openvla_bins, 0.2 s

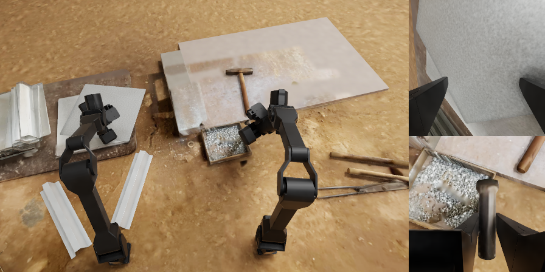R 195 -27 978, -28 11 95, 82 -48 30, 15. L -464 -60 1072, -42 -4 91, 47 85 25, 83. Camera 925, -1 -53 -85

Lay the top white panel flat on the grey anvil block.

128 128 128 128 128 128 0 132 125 130 129 130 130 255
